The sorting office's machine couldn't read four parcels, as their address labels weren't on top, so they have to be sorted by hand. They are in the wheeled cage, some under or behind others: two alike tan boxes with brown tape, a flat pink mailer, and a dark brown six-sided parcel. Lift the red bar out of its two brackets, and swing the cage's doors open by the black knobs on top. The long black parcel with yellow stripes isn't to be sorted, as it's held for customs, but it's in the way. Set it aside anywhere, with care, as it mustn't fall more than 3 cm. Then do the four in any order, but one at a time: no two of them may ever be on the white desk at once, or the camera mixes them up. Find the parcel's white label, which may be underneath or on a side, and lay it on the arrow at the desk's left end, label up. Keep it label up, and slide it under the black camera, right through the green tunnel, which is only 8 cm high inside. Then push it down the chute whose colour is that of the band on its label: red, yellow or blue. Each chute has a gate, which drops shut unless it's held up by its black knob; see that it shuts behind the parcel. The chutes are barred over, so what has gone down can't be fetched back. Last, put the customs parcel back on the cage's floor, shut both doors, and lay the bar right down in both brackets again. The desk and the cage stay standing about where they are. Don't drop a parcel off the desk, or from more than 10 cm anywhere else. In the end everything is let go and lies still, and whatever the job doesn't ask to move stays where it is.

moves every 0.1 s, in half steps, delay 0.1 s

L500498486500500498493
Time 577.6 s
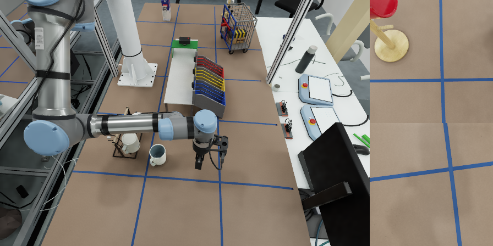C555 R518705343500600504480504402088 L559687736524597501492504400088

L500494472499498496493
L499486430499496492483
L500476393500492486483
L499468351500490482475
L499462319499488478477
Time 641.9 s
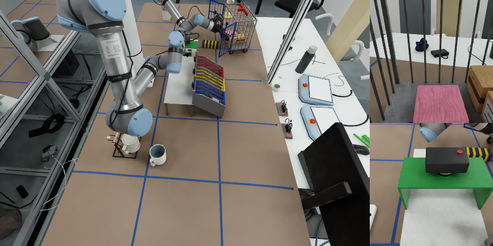C555 R496693517506577564600500492081 L597729651587547516518500402071

L369386456482486516490
L344372445476480521490
L329364437471476526490
L316374421458466538490
L309384408448456549490
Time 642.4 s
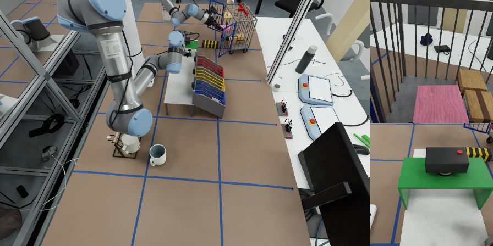C555 R496693517506577564600500492081 L577712643580558517528491404071

L303406392433444561490
L299422379423436572490
L298432371415428579490
L297438363410424584490
L296440357408422586490
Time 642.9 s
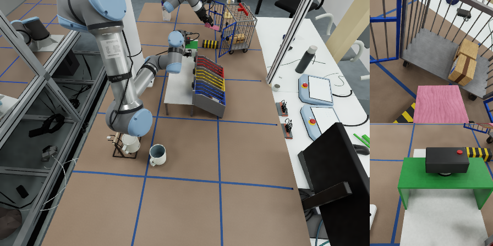C555 R496693517506577564600500492081 L548700625549587509561473426071

L298440352406420587490
L302440354408422586490
L308440357410424584490
L328450373419434577490
L347460389430442569490
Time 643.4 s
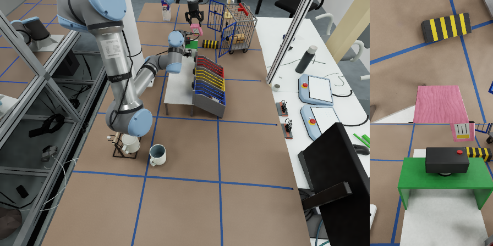C555 R496693517506577564600500492081 L519692603511596474594482471071

L385494420448458551490
L419528448466470537490
L450544470481482523490
L470552486490490513490
L483540494495496507490
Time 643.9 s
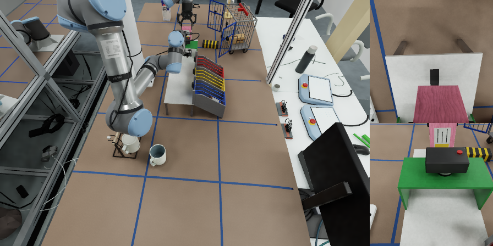C555 R496693517506577564600500492081 L505693593497589454600499491071

L492528497
L496516499
L496510501
L496506501
L496504501
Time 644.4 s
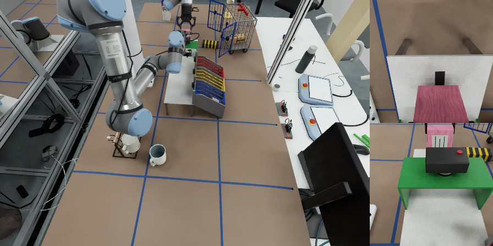C555 R496693517506577564600500492081 L504696592496588453600500492071

hold
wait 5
L502504500
L502510502
L502514502
L502520502
